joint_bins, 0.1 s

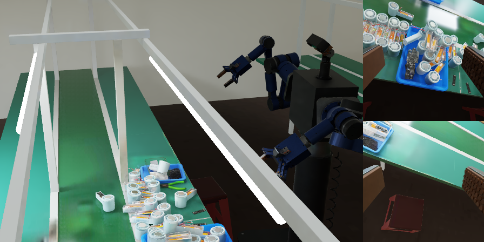R joints 86 -86 -153 76 120 -33, 324 -502 408, 77 2 -63, 31 -88 35, 75. L joints -16 -85 -150 71 -57 165, 367 520 386, 78 -2 -62, 24 -91 33, 75. Torso joints 81. Base. Camera 737 1824 1104, -8 -93 -37, -100 8 0

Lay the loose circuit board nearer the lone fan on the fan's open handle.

128 128 128 128 128 128 253 128 128 128 128 128 128 254 128 132 129 127
